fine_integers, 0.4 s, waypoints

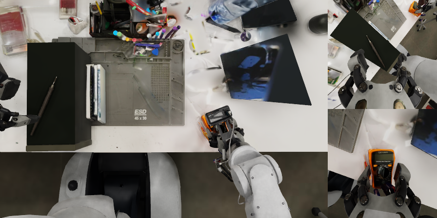R 269 -388 30, 47 18 -86, 37 -93 0, 69. L 323 110 270, 19 -56 -81, -73 -62 26, 85. Camera 288 -202 861, 4 -1 -100, 1 -100 1
26913,-38757,2985,-28902,-5629,-7813,6921,32316,11026,27004,24082,-9973,5605,8503

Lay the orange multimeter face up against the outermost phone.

29022,-34902,5754,-27835,-8214,-7512,5046,32316,11015,27005,24096,-9964,5599,8574
